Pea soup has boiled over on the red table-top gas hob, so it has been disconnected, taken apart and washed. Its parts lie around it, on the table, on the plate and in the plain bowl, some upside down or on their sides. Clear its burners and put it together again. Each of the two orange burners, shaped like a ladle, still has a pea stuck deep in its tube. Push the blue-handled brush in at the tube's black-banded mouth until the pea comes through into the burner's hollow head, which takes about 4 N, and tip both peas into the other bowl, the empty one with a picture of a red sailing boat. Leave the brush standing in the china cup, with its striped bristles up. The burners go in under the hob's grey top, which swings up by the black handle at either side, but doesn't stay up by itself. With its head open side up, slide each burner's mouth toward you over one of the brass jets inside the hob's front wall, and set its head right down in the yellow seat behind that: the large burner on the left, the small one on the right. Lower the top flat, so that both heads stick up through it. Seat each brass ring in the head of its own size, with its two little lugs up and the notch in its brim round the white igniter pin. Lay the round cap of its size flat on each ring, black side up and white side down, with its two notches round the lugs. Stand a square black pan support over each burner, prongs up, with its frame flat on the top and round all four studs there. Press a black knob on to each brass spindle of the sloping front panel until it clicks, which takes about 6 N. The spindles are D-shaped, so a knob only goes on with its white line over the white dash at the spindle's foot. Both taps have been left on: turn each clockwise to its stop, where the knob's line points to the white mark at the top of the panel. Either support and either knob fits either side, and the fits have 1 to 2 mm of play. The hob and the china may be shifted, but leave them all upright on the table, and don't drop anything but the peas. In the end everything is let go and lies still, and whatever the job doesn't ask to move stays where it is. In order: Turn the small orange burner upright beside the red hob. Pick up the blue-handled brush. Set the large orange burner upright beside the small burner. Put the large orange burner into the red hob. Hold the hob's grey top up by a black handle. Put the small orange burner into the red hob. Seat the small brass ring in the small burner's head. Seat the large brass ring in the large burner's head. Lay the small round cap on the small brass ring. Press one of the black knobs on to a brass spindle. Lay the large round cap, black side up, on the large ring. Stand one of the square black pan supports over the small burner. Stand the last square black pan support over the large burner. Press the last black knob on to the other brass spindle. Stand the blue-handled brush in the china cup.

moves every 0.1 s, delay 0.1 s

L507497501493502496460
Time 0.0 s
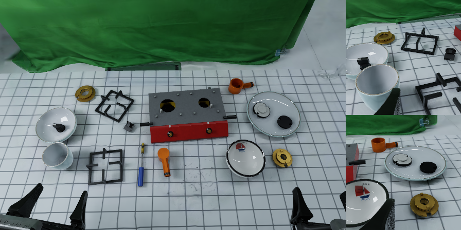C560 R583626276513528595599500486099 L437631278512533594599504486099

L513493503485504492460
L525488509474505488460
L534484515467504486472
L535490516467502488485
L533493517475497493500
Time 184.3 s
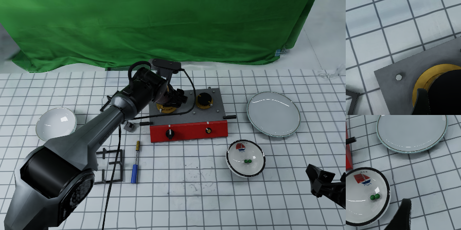C560 R589622284514570570597504477074 L496649352512591539596500471058

R509497500503498491500 L497506500
R505495504503499495500 L497506500
R503494505503500497500 L498506500
R503495505503500498500 L498504500
R503495505503500498500 L499503500
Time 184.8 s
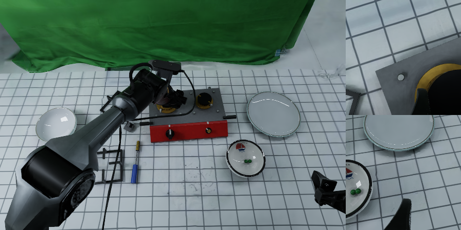C560 R591622283518568571598497478074 L495650352511591540596501471058

R502496504503500499500 L499502500
R501497503
R500499502
hold
hold
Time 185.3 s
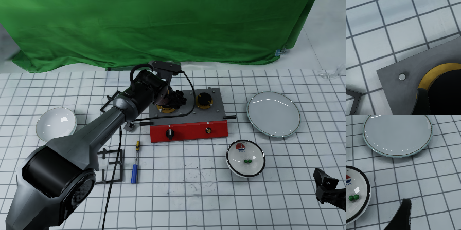C560 R591620284518566573598497479074 L495651352510591540596502471058

hold
hold
L500501500501501498490
L500502499501501497490
L500502500
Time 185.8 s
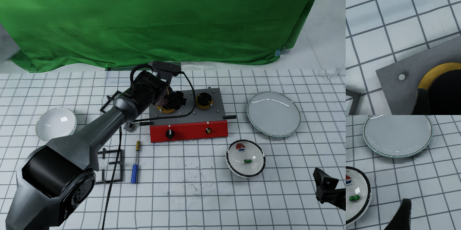C560 R591620284518566573598497479074 L495652352511591540596502470058

L499498501
L499500500
L498501500
hold
hold
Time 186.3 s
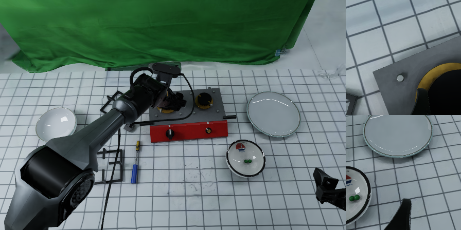C560 R591620284518566573598497479074 L495653352512590541595501470058

hold
hold
L499499500
L500499500
L500500500
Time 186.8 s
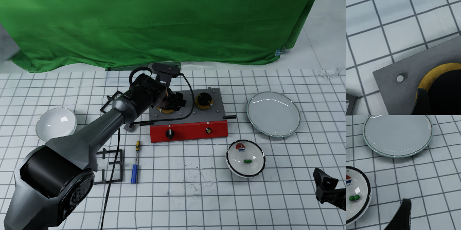C560 R591620284518566573598497479074 L495653352513590541595500470058

L500502500
hold
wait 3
L500501500500500500518
L500500500500500500518
L500499500500500500514
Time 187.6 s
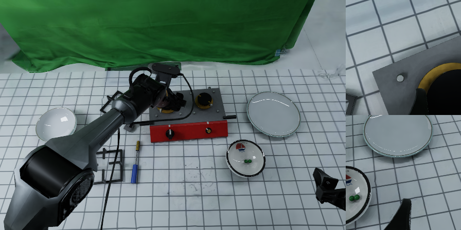C560 R591620284518566573598497479074 L495653352513590541595500470074

L500497499
L498485494
L497473489
L496467487
L496467486
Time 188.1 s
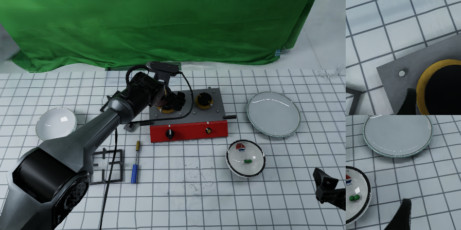C560 R591620284518566573598497479074 L494647350513590542596500471075

L498480489
L500491492
L502499495
L502501496
L502500497
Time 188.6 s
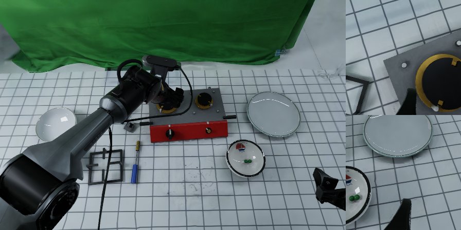C560 R591620284518566573598497479074 L493642348513590541596500471075

L501499499
L501499500
hold
hold
hold
L487497501507500503460
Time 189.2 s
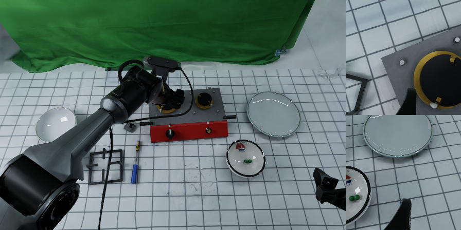C560 R591620284518566573598497479074 L494642347513590541595500470075

L474496502513500506460
L457495503521502507470
L447495504526505507490
L441499503526508503500
L440503502523511500500
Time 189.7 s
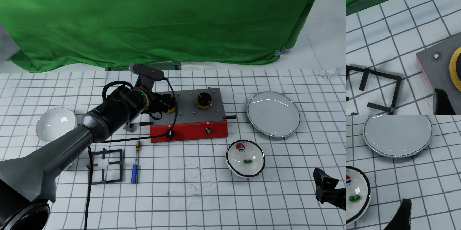C560 R591620284518566573598497479074 L477641346508579561593516467030

L442511499516513495500
L444518496509514492500
L450524494502514489500
L455528490496514487500
L467527489494512488500
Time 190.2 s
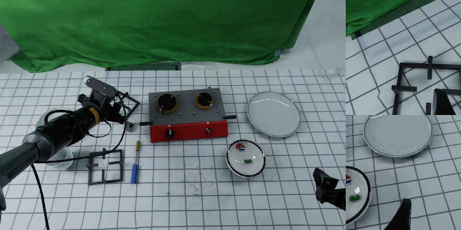C560 R591620284518566573598497479074 L452646346526567569589513455030

L476525489492509489500
L489517491494505493500
L497511494496503496500
L501506497498502498500
L500506498
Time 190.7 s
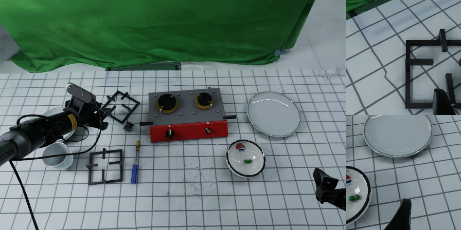C560 R591620284518566573598497479074 L446651344536568564586503449030

L500506498
L500505498
L499504498
L499502499
hold
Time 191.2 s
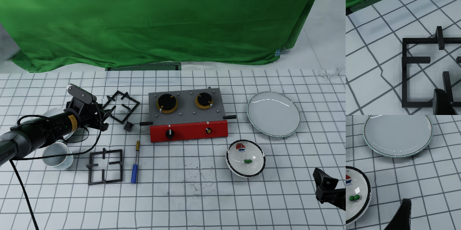C560 R591620284518566573598497479074 L446652343537568563585502448030

hold
hold
hold
L504509507
L509517514501499499500
L510518518
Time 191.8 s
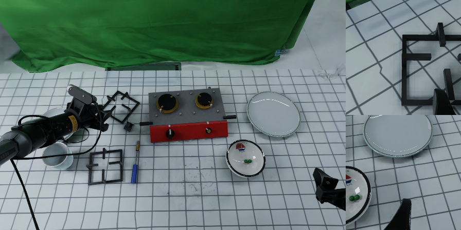C560 R591620284518566573598497479074 L447656344538569562586500448030

L511515518
L506507513
L503501508
L501498505
L501497505
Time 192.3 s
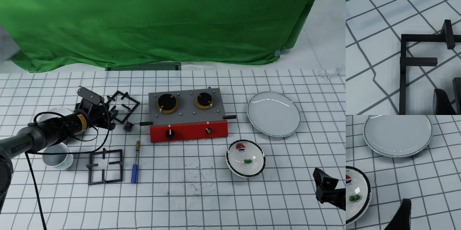C560 R591620284518566573598497479074 L449661348538568562586499449030

L501497504
L500497504
L500498503
L500499502
hold
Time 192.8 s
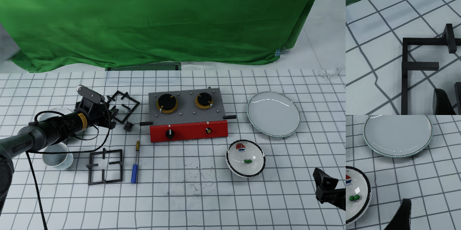C560 R591620284518566573598497479074 L450660349537568563586501449030

hold
hold
L500500500500500500470
L500500500500500500470
L500500500500500500485
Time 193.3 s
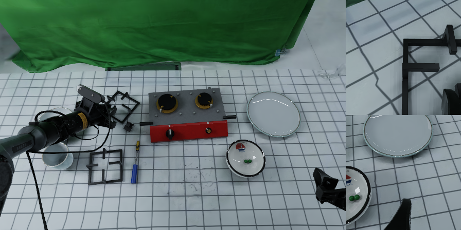C560 R591620284518566573598497479074 L450660349537568563586501449005

L500500500500500500495
L500500500500500500495
L500500500500500500495
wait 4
L500486500
L501471500
L507461515503497502495
L514457530506494504495
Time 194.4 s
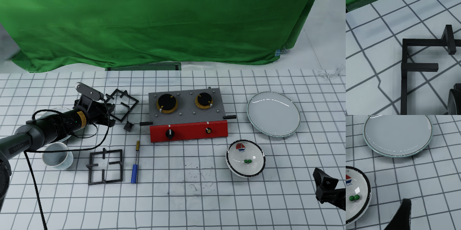C560 R591620284518566573598497479074 L450654350536568564586502449005

L526459544509489504495
L533462551510486503495
L544466546510483501495
L551469538508481498495
L558473525506480496495
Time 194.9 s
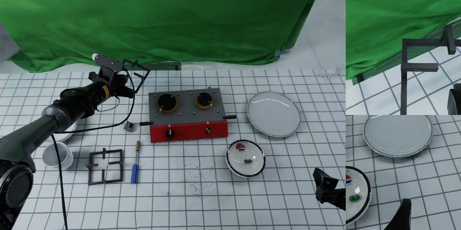C560 R591620284518566573598497479074 L467639370521559578593513465005

L562475516505480494495
L564480504502480493495
L566484496500481493495
L565491485498482493495
L564496477496483494495
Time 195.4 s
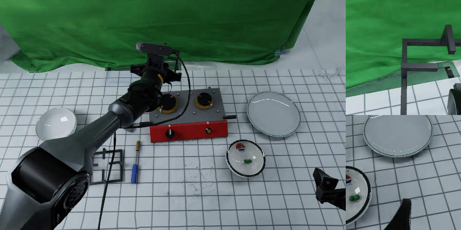C560 R591620284518566573598497479074 L496631372505555583599506490006

L558502467494485495495
L554507459492487495495
L547511453490489496495
L543513449490490497495
L531519459492492498495
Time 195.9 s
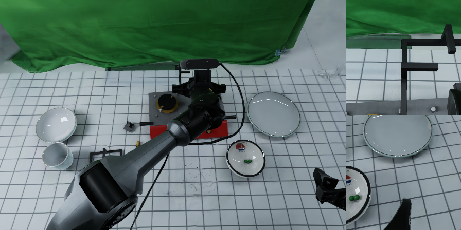C560 R591620284518566573598497479074 L521635355495564576600501506006

L520525469494494499495
L508528485497496499495
L501527496
L497517502
L497507504
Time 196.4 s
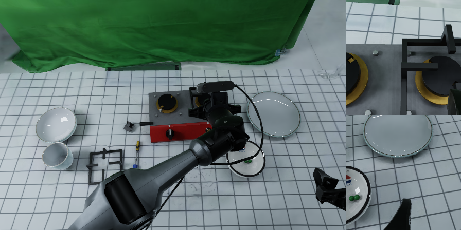C560 R591620284518566573598497479074 L527647345492570571599501511006

L497499505
L497496505503500500495
L497497505
L497497505
L497495504
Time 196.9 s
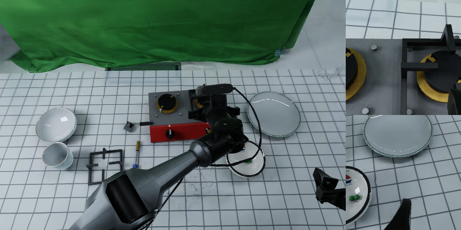C560 R591620284518566573598497479074 L527648346492569572599501511006

L498496503
L499496501
L499497501
L499498500
hold
